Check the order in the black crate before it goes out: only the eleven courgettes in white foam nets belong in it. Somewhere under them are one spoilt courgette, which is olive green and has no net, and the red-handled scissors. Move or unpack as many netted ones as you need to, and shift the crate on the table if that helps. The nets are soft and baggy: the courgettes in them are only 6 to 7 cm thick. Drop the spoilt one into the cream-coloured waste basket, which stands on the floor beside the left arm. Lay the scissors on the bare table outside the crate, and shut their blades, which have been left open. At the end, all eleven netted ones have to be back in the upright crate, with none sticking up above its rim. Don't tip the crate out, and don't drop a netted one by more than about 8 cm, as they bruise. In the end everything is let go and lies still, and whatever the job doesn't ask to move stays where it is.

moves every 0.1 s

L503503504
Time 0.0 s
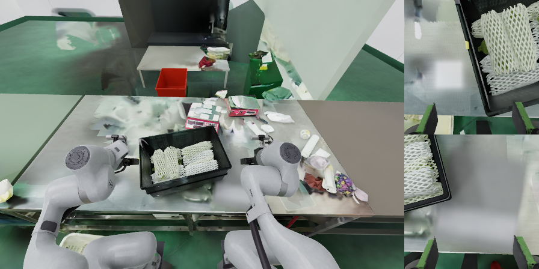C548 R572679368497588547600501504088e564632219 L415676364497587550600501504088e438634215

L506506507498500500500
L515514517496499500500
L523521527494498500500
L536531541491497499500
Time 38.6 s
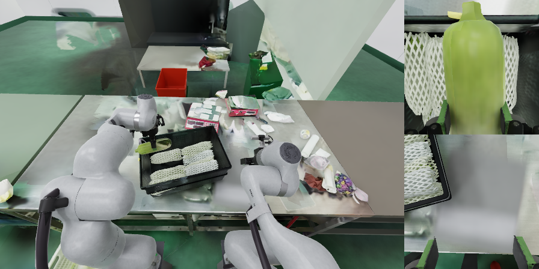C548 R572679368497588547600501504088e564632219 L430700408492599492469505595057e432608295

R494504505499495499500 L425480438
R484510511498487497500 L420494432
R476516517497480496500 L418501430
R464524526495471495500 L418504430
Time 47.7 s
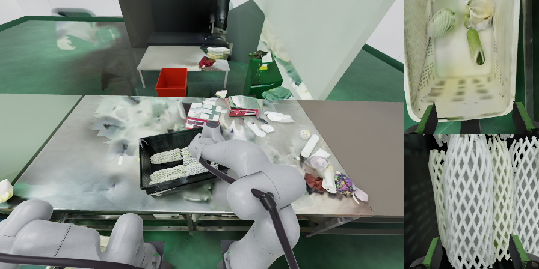C548 R511733400489599499476498597080e550610302 L309819282485599502508500600088e356658282

R493561491503504500500
R493555500503503500500
R494550506
R495540509
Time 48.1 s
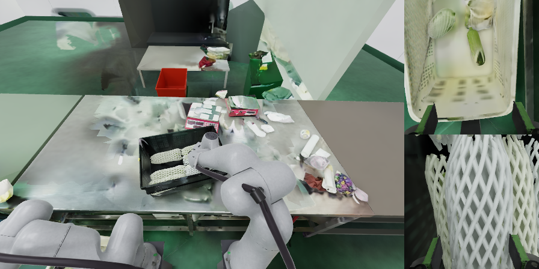C548 R509747397489599501479497598079e546612306 L308819282485599501508500600088e356658282

R497532510
R498523509
R498516509
R499511510501500500460
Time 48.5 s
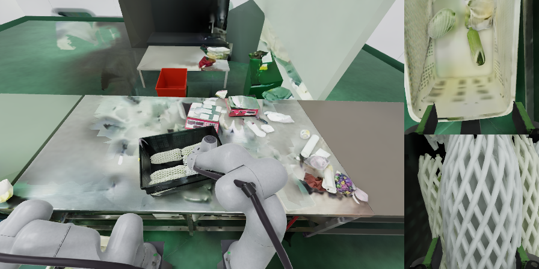C548 R509753397489599501479497598079e543614309 L308819282485599501508500600088e356658282

R499508510501500500460
R499507510501500500460
R500509507500500500460
R500509506500499500460
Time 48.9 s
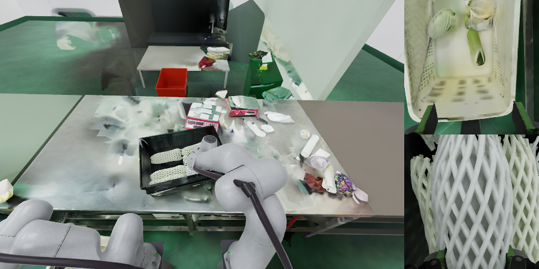C548 R509753398489599502479496598059e543614309 L308819282485599501508500600088e356658282

R500509506500499500460
R500509506500500500460
R500509505
R500508503
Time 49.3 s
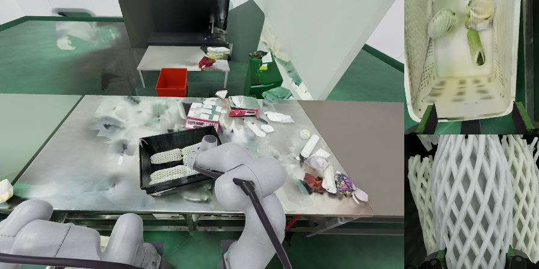C548 R508753399488599502479495598059e543615310 L308819282485599501508500600088e356658282

R501507502
R501507501
R501501501
R501496501
R499482501
R497468501
R485454505498500499490
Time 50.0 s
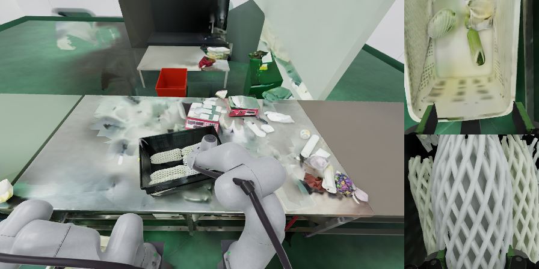C548 R508752399488599501479496598059e543615310 L308819282485599501508500600088e356658282

R475440508497499499490
R455437514496499499490
R441440517495499499490
R425455522493498498490
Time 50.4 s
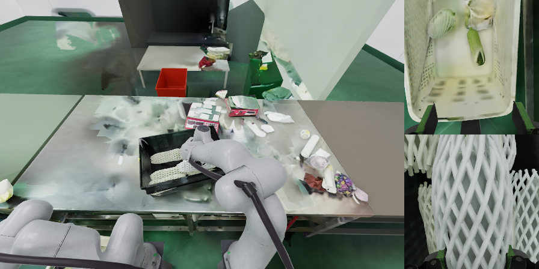C548 R494739401486599495477502597059e541615310 L309819282485599501508500600088e356658282

R415470528492498496490
R409486536491498496490
R405496541490499496490
R411507540491499496490
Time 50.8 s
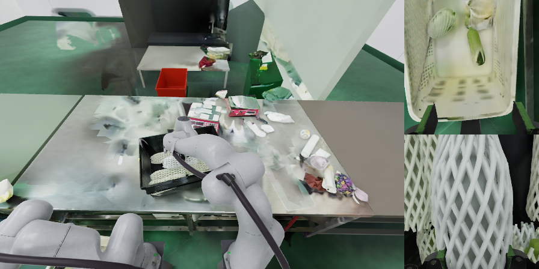C548 R468736406488598485473512596059e531625319 L309819282485599501508500600088e356658282

R417513538492500497490
R434522532494500497490
R448528526495501498490
R468533518497501498490
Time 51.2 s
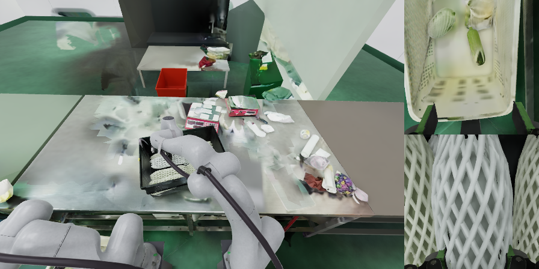C548 R448748412490597477471519594059e518644332 L309819282485599501508500600088e356658282

R481535512498502499490
R491529508
R495522506
R495509507502502500490
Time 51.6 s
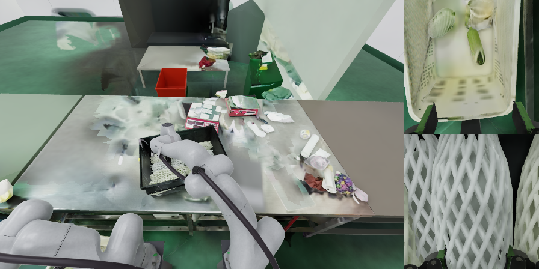C548 R446764412491596474471523593059e515655337 L309819282485599501508500600088e356658282

R495500506503502500490
R494492506503502500490
R494493506503502500490
R494493506503502500518
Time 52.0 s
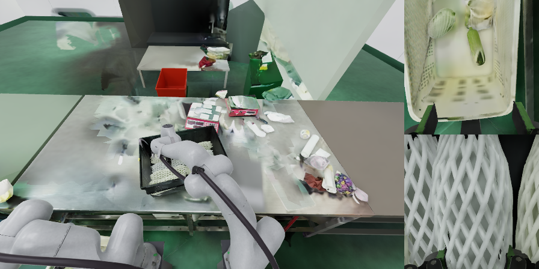C548 R446765412491596474471523593059e514656337 L309819282485599501508500600088e356657282

R494493506503502500518
R494493506503502500518
R495493506503502500512
R497493505
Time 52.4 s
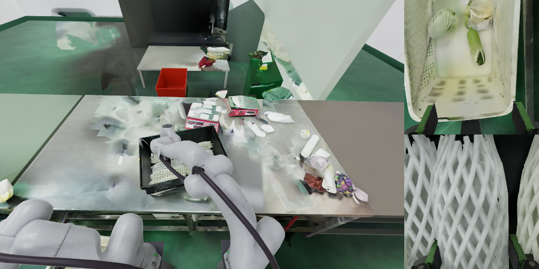C548 R445765413490596475472521594076e514656337 L309819282485599501508500600088e356657282

R499494504
R500494503
R501495502
R502497500
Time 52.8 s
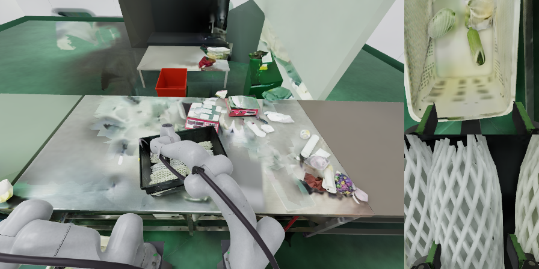C548 R444764414489597476473520594076e514656337 L309819282485599501508500600088e356657282

R502498499
R503499499
R504493500
R504487502
R509471506
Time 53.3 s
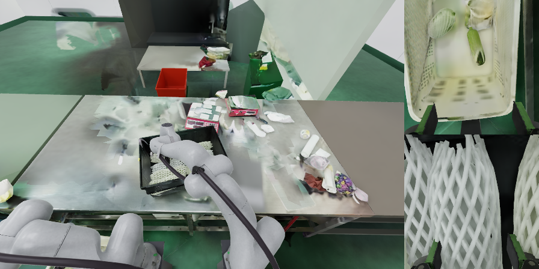C548 R443762415489597477473519594076e515655337 L309819282485599501508500600088e356657282

R513458509
R528444513501498497500
R541436517501497497500
R560436520503497498500
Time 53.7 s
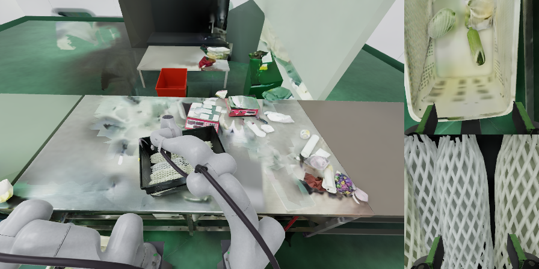C548 R448747421490598480473516595076e518649336 L309819282485599501508500600088e356657282

R574439521504496499500
R590449520505494499507
R600458515505493499507
R602466510506492498509
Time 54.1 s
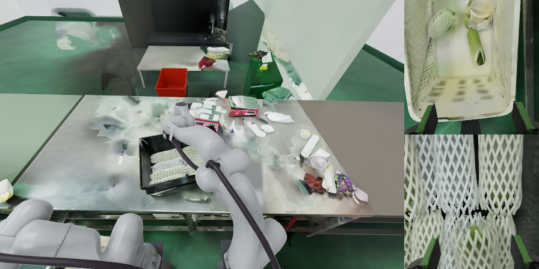C548 R472729433490599488471509595083e528638334 L309819282485599501508500600088e356657282

R599471509507493499500
R584477506506493499500
R570481503506494499500
R550488499504494499500
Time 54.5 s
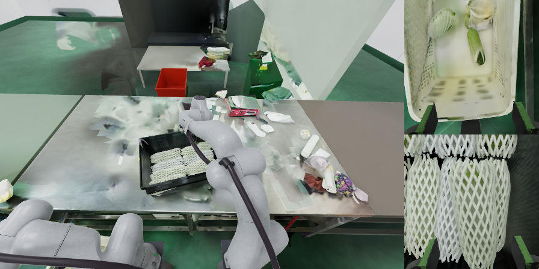C548 R496720440490599494468502595085e538630331 L309819282485599501508500600088e356657282

R535494497503495499500
R521500494501495499500
R513503493501496499500
R508504492500496499500
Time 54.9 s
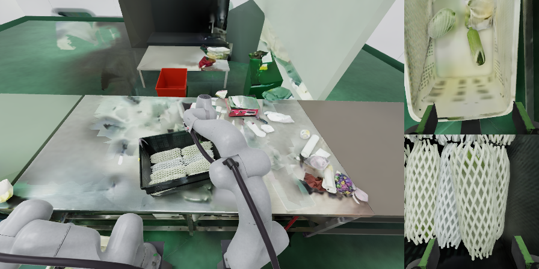C548 R501718441489599496467500594085e540627330 L309819282485599501508500600088e356657282

R507504492500497499500
R507503492500497498500
R507503493500497499500
R506502493500497499500
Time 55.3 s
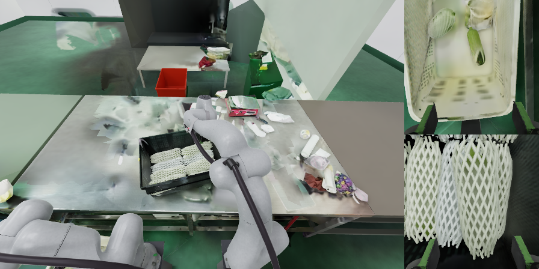C548 R502719440490599496466501594085e540627329 L309819282485599501508500600088e356657282

R503501495
R502500497
hold
hold
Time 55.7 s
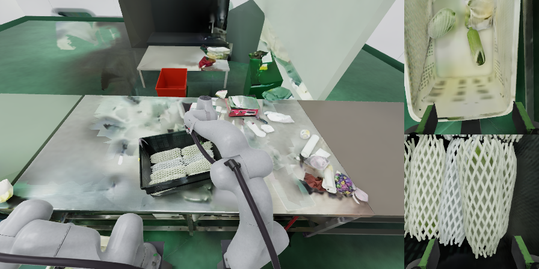C548 R503719438491599496464501593085e541626328 L309819282485599501508500600088e356657282

hold
hold
hold
hold
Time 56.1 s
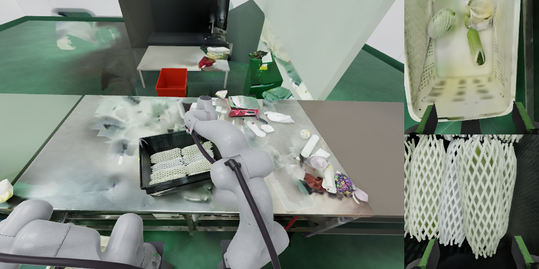C548 R503719438491599496464501593085e541626328 L309819282485599501508500600088e356657282

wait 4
R500505504
R500510506499500499500
R499522509498500499500
R499534512497500499500
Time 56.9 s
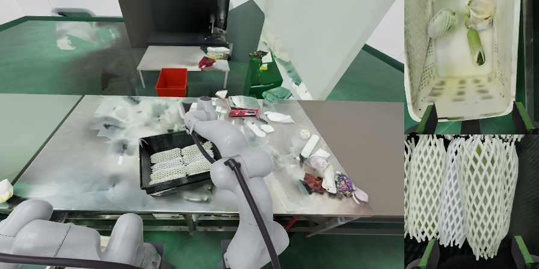C548 R503722438491599495464502593085e541627329 L309819282485599501508500600088e356657282

R498548515497499499500
R497557517497499499500
R495560515
R493559513
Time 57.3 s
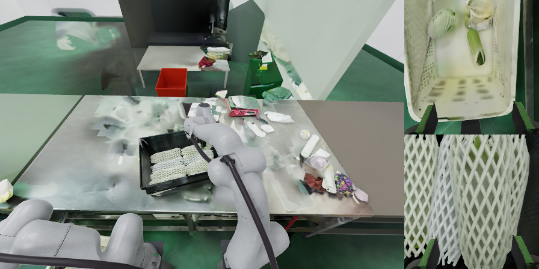C548 R504735440493599492463505593085e539632334 L309819282485599501508500600088e356657282

R493549509
R493540507
R494528505
R495521504
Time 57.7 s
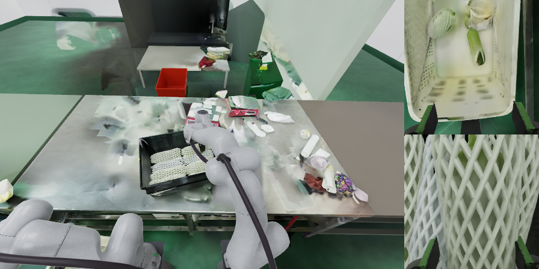C548 R502749441494599492463505593085e537638339 L309819282485599501508500600088e356657282

R496514504
R496510504
R497507503499500501460
R497505503499500501460
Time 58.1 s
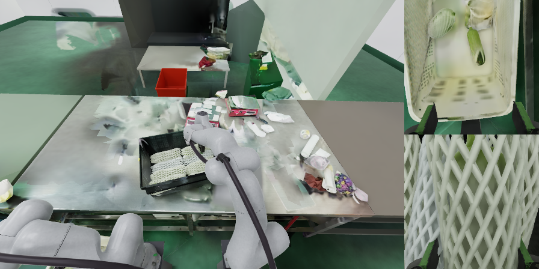C548 R502752441494600492463505593077e537639340 L309819282485599501508500600088e356657282

R497505503499500501460
R498509500498500501460
R498507500498501501460
R498507500498501501460
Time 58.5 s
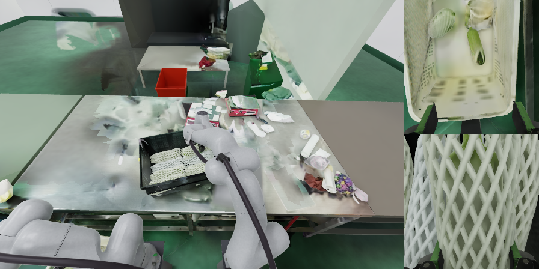C548 R502752442493600493463504593069e537639340 L309819282485599501508500600088e356657282

R498507500
R498507500
R498506500
R498506500
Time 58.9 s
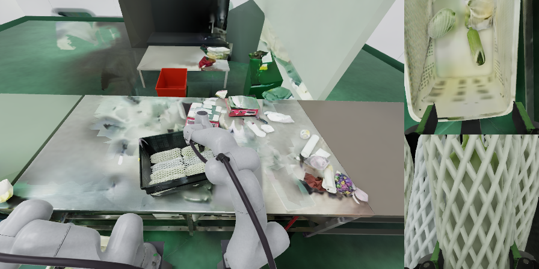C548 R502752442494599492463505593068e537640340 L309819282485599501508500600088e356657282

R498501500
R498496501
R496483500
R493470499
R482457493496502501490
R471445488495502500490
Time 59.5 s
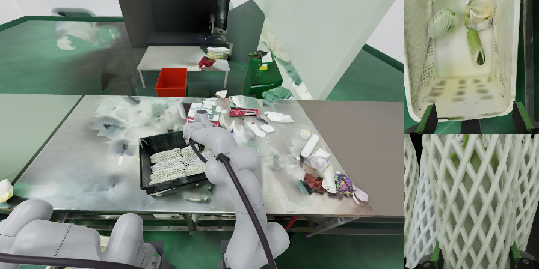C548 R501750441494599490462507592068e537640340 L309819282485599501508500600088e356657282

R454442479492504499490
R441445472490505498490
R427457463488506497490
R418469459486506496490
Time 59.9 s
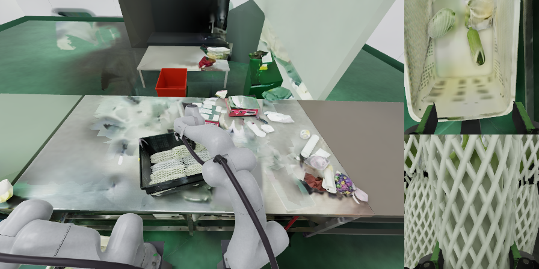C548 R484738430495597477465520592068e532641339 L309819282485599501508500600088e356657282

R413481458485506496490
R412490460485506496490
R420500464486506497490
R428506468487506498490
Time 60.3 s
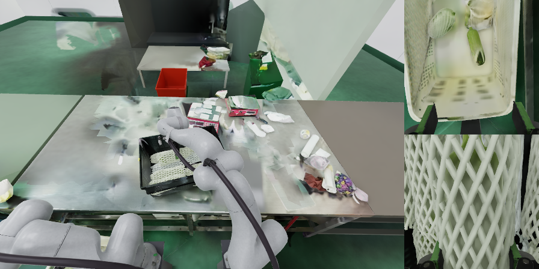C548 R461738414498592461470536588068e524651341 L309819282485599501508500600088e356657282

R444513474490505499490
R456517478493505499490
R472519484496504500490
R482517486498503500490
